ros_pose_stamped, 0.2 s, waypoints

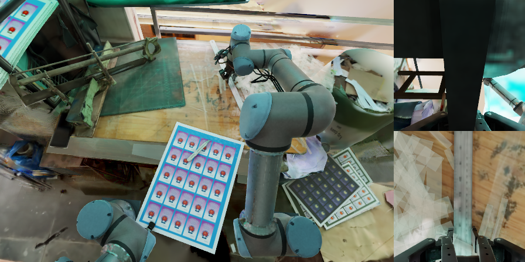R 715 -117 14, 0 0 -100, -38 93 0, 30. L -12 183 6, 87 -49 0, 0 0 100, 3. Camera 17 9 965, 38 2 -92, 8 -100 1
right_pose: {position: {x: 0.7151, y: -0.1170, z: 0.0139}, orientation: {x: -0.192, y: 0.981, z: 0.000, w: 0.000}}
right_gripper: {position: 0.0304}
left_pose: {position: {x: -0.0122, y: 0.1829, z: 0.0058}, orientation: {x: 0.611, y: 0.358, z: 0.356, w: 0.610}}
left_gripper: {position: 0.0033}

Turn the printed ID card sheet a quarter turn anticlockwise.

right_pose: {position: {x: 0.7153, y: -0.1171, z: 0.0140}, orientation: {x: -0.192, y: 0.981, z: 0.000, w: 0.000}}
right_gripper: {position: 0.0000}
left_pose: {position: {x: -0.0123, y: 0.1828, z: 0.0116}, orientation: {x: 0.607, y: 0.357, z: 0.358, w: 0.614}}
left_gripper: {position: 0.0000}
